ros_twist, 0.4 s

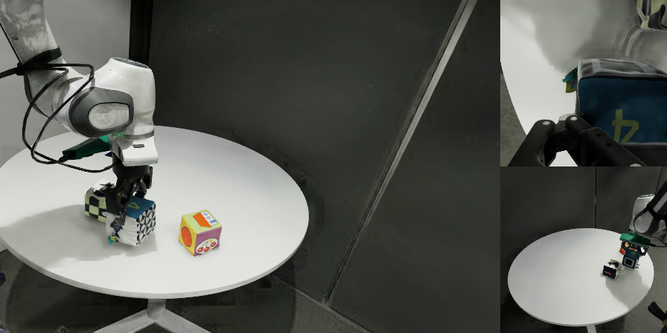R 518 -28 88, 3 -2 -100, 95 30 2, 70. Camera 118 -485 540, 82 38 -42, 50 -84 22

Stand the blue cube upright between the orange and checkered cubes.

twist: {linear: {x: 0.047, y: 0.007, z: -0.029}, angular: {x: 0.00, y: -0.02, z: -0.40}}
gripper: {position: 0.030}
